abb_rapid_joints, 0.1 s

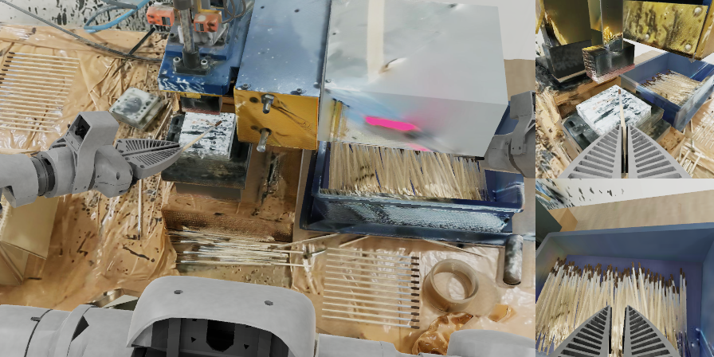R joints -42 -60 -22 -85 73 -60 9, 627 -324 158, 52 37 -77, 21 -93 -31, 15. L joints 100 55 -20 -127 -46 34 -28, 498 190 246, 63 -61 -48, -69 -72 2, 4. Camera -172 -56 1147, 57 7 -82, 12 -99 0
T_ROB_R: MoveAbsJ [-42.5,-59.9,-22.3,-85.0,73.0,-60.4,9.5], vmax, fine, tool0;
T_ROB_R: g_MoveTo 14.7;
T_ROB_L: MoveAbsJ [99.6,55.1,-20.3,-127.0,-45.6,33.7,-28.2], vmax, fine, tool0;
T_ROB_L: g_MoveTo 3.5;

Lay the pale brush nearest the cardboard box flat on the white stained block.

T_ROB_R: g_MoveTo 16.0;
T_ROB_L: MoveAbsJ [92.8,57.5,-15.3,-124.5,-46.0,33.5,-28.8], vmax, fine, tool0;
T_ROB_L: g_MoveTo 0.6;
